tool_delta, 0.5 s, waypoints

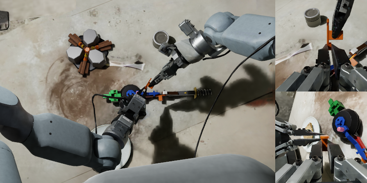R 47 1060 246, -68 57 -46, 26 78 57, 9. L 25 1069 232, 40 52 76, 85 11 -52, 6. Camera 1204, 0 98 20, 100 0 0

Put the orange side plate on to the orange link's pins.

R500500499500500500491 L498499499500501500512
